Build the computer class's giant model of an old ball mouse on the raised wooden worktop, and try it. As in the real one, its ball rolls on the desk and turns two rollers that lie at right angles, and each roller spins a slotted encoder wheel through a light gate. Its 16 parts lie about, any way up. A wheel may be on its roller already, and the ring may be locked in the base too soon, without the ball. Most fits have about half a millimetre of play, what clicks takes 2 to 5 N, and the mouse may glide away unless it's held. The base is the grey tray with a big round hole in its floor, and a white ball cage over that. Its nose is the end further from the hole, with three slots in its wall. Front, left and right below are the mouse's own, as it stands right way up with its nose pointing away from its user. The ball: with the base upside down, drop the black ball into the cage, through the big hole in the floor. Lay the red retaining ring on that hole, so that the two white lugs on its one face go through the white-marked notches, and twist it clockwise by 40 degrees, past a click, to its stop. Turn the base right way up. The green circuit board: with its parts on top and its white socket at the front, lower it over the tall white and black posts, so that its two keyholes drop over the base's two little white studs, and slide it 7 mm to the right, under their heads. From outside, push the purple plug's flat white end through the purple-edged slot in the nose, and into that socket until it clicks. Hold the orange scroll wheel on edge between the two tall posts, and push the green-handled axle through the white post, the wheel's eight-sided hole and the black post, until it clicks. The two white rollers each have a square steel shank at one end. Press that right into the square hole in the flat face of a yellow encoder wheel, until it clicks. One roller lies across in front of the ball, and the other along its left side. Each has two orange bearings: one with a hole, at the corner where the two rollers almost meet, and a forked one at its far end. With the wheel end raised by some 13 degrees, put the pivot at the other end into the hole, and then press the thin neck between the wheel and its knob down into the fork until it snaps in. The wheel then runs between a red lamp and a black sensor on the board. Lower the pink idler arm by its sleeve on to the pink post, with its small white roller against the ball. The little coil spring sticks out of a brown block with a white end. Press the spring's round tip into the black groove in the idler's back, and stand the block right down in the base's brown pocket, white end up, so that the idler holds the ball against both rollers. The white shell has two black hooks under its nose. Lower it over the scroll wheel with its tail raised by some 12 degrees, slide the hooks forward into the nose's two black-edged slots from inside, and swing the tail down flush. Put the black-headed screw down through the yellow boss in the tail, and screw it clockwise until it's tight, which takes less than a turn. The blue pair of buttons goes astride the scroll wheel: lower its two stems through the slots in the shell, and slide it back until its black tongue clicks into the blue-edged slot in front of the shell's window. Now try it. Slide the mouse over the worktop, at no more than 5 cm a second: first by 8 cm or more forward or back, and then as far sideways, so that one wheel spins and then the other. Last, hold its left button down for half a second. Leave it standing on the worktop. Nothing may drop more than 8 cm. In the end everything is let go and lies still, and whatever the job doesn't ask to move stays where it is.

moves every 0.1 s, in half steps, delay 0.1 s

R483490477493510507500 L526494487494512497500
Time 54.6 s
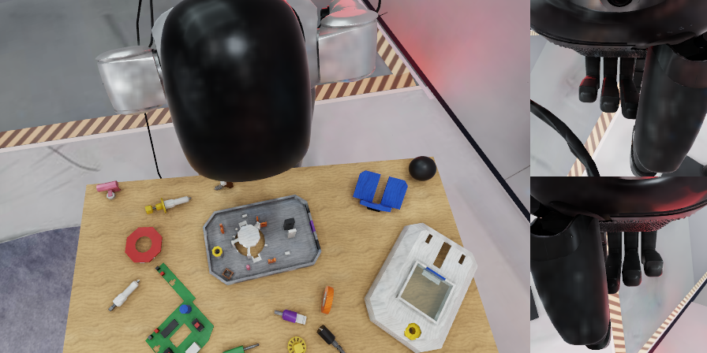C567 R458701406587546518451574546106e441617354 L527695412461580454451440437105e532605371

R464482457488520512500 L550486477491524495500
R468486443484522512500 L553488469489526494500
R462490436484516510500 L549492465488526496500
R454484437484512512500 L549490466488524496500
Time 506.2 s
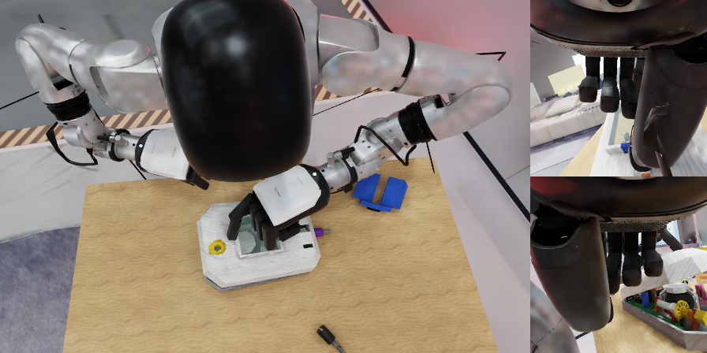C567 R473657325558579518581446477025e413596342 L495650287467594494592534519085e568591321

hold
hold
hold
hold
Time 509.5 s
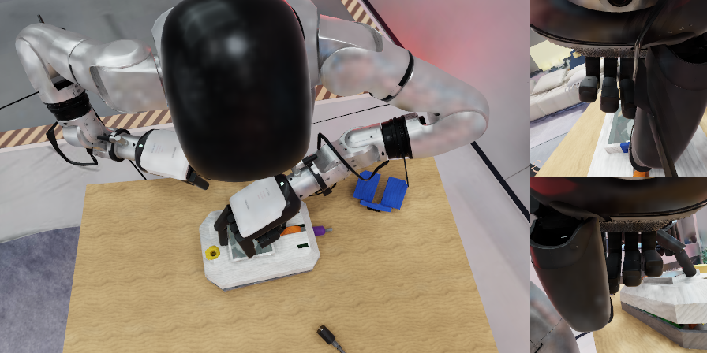C567 R473657325558579518581446477025e413596342 L490659287491600503598508520085e565599316

L499498496
L501498496
L501498496
L501498496
L501498496
L501498496
L503500494500496500490
L503500492
L505502493502494500490
L503504494502496498490
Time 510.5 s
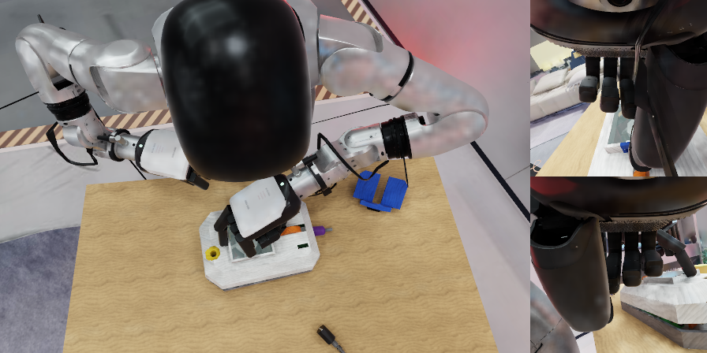C567 R473657325558579518581446477025e413596342 L490659286491600503598508520085e565599316

L503506494503496496490
L502508498503498494490
L502508498503498494490
L502510500503498494490
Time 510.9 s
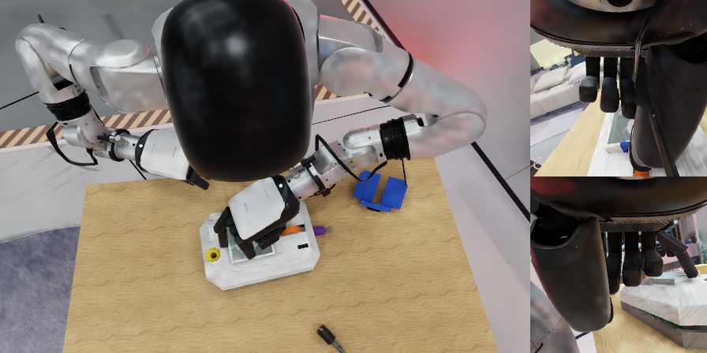C567 R473657325558579518581446477025e413596342 L490660286492600503598507521085e564600315

L504510501503498494490
L504510503503498494490
L505512505503498492490
L505510505503500494490
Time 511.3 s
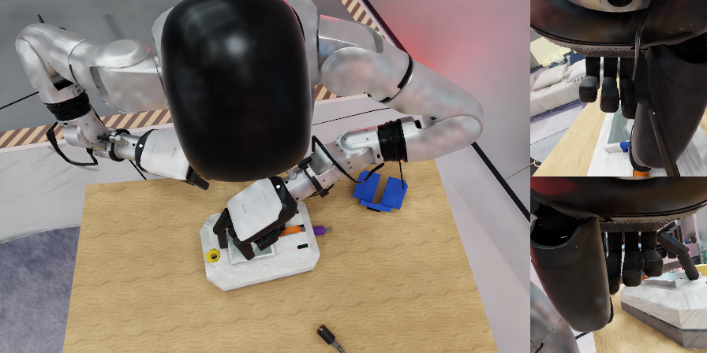C567 R473657325558579518581446477025e413596342 L490660286494600504598505522085e564601315

L505508505
L505508505
L506506503
L506506503
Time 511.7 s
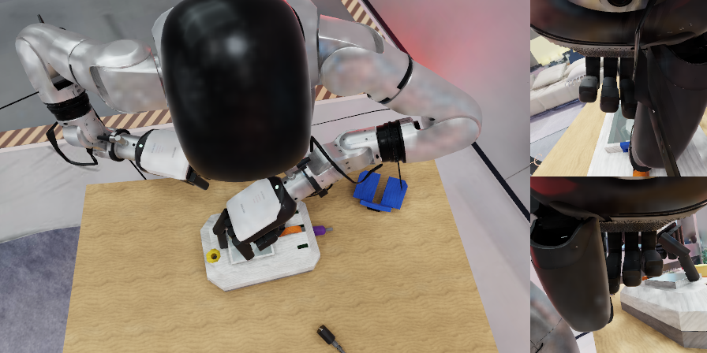C567 R473657325558579518581446477025e413596342 L490661286495600504598504521085e564601315

L506506503
L506506503
L506506503
L506506503
L506506503
L506506503
L506506503
L506506503
L502502502502500498514
L500500500500500500500
L500500500500500500506
L500498500
